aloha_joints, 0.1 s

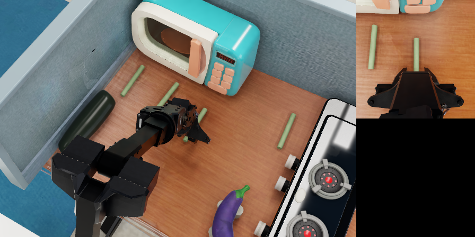R joints 8 23 22 -10 24 15, 373 49 19, 35 1 -94, 2 -100 0, 29. Camera -11 -160 857, 42 25 -87, 51 -86 0
[0.147, 0.397, 0.385, -0.166, 0.427, 0.266, 0.52]

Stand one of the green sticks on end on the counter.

[0.141, 0.407, 0.392, -0.185, 0.424, 0.295, 0.05]
